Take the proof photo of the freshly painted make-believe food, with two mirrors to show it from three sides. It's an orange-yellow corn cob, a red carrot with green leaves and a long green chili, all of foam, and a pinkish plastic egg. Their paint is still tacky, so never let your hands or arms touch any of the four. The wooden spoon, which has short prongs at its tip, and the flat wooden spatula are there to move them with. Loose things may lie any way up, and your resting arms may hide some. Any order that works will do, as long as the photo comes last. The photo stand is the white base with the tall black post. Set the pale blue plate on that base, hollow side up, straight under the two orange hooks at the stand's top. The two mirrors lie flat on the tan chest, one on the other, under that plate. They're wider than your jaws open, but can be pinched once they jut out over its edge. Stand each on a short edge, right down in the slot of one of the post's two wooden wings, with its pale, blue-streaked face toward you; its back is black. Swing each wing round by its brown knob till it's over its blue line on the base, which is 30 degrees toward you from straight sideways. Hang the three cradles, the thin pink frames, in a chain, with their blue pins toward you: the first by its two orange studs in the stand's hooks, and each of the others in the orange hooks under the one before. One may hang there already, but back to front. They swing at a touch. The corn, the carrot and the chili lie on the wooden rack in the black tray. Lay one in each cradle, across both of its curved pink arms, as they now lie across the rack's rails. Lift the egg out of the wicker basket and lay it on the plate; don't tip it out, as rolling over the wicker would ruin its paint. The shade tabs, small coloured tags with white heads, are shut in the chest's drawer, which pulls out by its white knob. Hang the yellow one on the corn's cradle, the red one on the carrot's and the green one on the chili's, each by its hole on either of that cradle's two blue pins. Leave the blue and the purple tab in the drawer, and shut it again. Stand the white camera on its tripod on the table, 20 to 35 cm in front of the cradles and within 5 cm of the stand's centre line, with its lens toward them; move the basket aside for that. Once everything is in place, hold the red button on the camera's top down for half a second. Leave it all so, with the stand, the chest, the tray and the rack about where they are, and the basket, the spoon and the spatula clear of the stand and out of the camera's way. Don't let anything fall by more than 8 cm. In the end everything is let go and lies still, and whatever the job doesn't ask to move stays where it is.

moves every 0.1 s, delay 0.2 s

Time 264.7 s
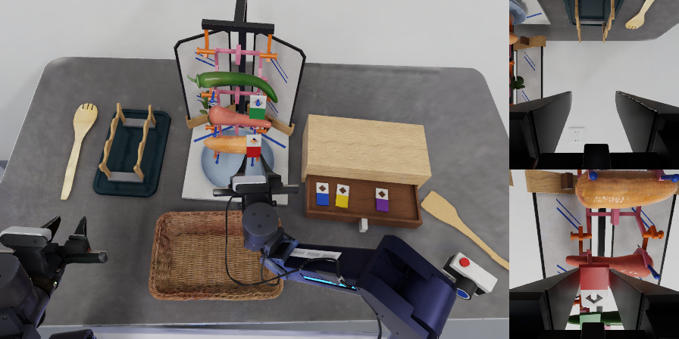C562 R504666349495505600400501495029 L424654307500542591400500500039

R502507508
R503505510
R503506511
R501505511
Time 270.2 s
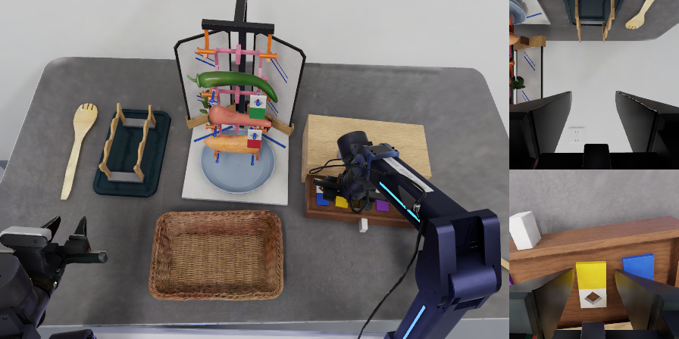C562 R559706338501600510403499524041 L424654307500542591400500500039

hold
R501501499500500499460
R501501499500500500460
R501501500500500500472
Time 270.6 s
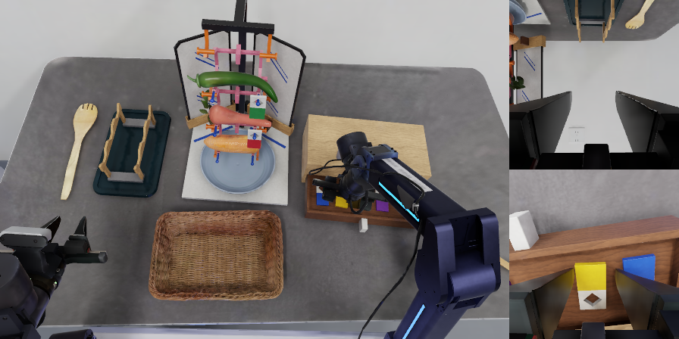C562 R559707338501599510403499524035 L424654307500542591400500500039

R500501500500500500472
R501501499500500499472
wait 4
R500490499
R501478499
R493466498504498498490
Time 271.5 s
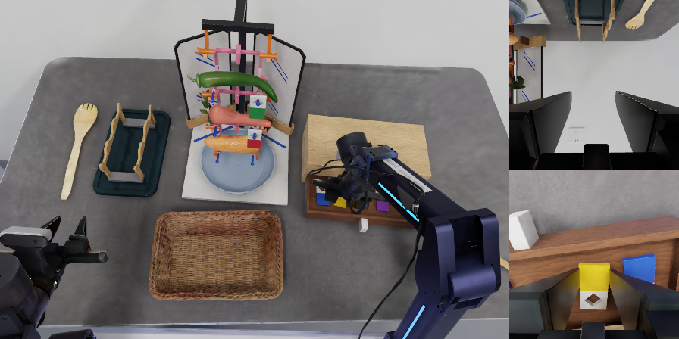C562 R559707338501599511403499523029 L424654307500542591400500500039

R486460498509495496490
R466465494522490491490
R453471492532486486490
R441476493541485489490
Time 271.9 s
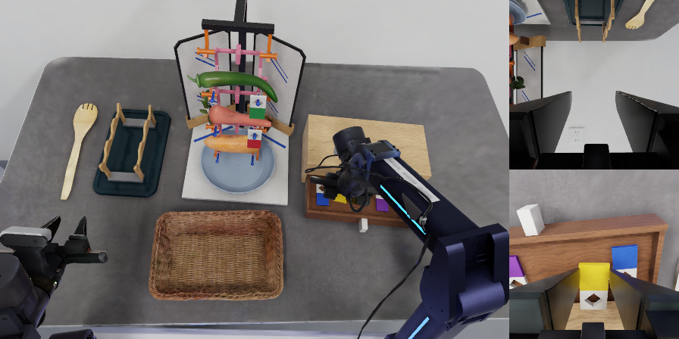C562 R554695336508597522401504516029 L424654307500542591400500500039

R440477497545486495490
R438480498545490502490
R434481499543492507490
R435489505537495512490
